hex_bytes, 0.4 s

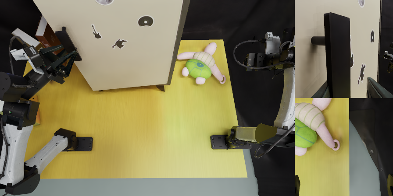R 451 708 437, -3 88 48, 100 2 2, 98. L -235 488 347, 75 -26 60, 62 -2 -78, 37. Camera 1014, -1 93 37, 100 1 0

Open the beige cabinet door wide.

80080080080080080000082C8E277D8C1818855A16
